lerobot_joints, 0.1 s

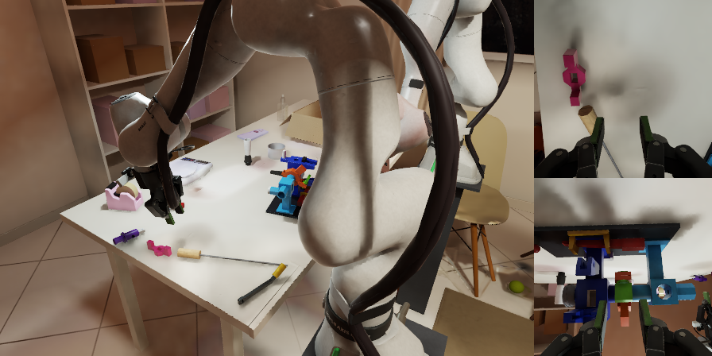R joints 51 16 22 -133 -97 132 -40, 286 33 129, 78 20 -59, -25 97 -1, 34. L joints -27 23 25 -118 -23 129 2, 550 424 97, -14 -15 -98, 24 -96 11, 38. Camera -104 936 642, 49 -73 -48, -83 -55 -1
{"right_j1.pos": 51.3, "right_j2.pos": 16.4, "right_j3.pos": 22.0, "right_j4.pos": -133.4, "right_j5.pos": -97.1, "right_j6.pos": 131.6, "right_j7.pos": -39.5, "right_grip.pos": 39, "left_j1.pos": -27.0, "left_j2.pos": 22.7, "left_j3.pos": 25.1, "left_j4.pos": -118.2, "left_j5.pos": -23.5, "left_j6.pos": 128.7, "left_j7.pos": 2.0, "left_grip.pos": 44}

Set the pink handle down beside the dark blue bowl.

{"right_j1.pos": 51.3, "right_j2.pos": 16.4, "right_j3.pos": 22.0, "right_j4.pos": -133.4, "right_j5.pos": -97.1, "right_j6.pos": 131.6, "right_j7.pos": -39.5, "right_grip.pos": 39, "left_j1.pos": -28.3, "left_j2.pos": 20.2, "left_j3.pos": 26.6, "left_j4.pos": -125.1, "left_j5.pos": -20.7, "left_j6.pos": 137.5, "left_j7.pos": 4.6, "left_grip.pos": 44}
